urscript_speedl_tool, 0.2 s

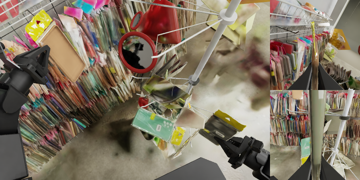R 276 667 156, -77 13 62, 63 0 78, 10. L -245 441 341, 36 6 93, 88 -36 -32, 10. Camera 1380, 0 90 44, 100 0 0

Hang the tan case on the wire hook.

speedl(in_tool([0.000, 0.000, 0.000, 0.00, 0.00, 0.00]), a=5) # right
rq_move(255) # right
speedl(in_tool([-0.002, -0.021, 0.009, 0.00, 0.00, 0.00]), a=5) # left
rq_move(255) # left
